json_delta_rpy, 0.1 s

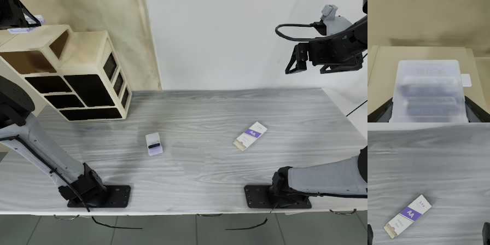R 275 -346 304, 49 1 -87, -1 -100 -2, 98. L 423 498 390, 81 3 -58, 6 -100 2, 56. Camera -100 -4 553, 60 2 -80, 1 -100 -3

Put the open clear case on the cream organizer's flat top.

{"left": {"position": {"x": 0.0, "y": -0.3, "z": -6.9}, "rotation": {"roll": -0.1, "pitch": 0.5, "yaw": 0.0}, "grip": 0.46}}
